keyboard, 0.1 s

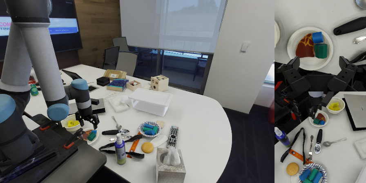R -301 557 620, -1 100 0, 96 1 -30, 85. Camera 658, 0 46 89, 100 1 0

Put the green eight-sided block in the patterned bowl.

> f5 x31
